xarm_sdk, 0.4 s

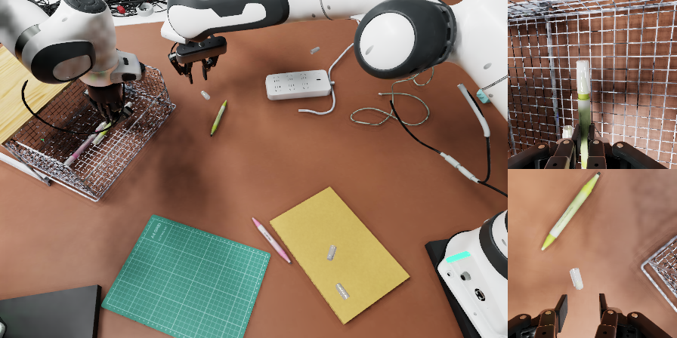R 597 26 74, 1 7 -100, -27 96 7, 40. L 485 264 54, 6 26 -96, -54 -80 -25, 12. Camera -133 -55 716, 53 -5 -85, -13 -99 -3
right.set_servo_cartesian([596.5, 26.0, 73.9, 176.0, 1.7, -164.2])
right.set_gripper_position(383)
left.set_servo_cartesian([485.0, 264.1, 53.9, -165.4, 5.0, -32.6])
left.set_gripper_position(115)

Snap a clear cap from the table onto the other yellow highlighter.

right.set_servo_cartesian([596.2, 26.1, 73.8, 176.1, 1.7, -164.2])
right.set_gripper_position(380)
left.set_servo_cartesian([492.2, 263.4, 50.9, -164.1, 4.3, -32.4])
left.set_gripper_position(0)
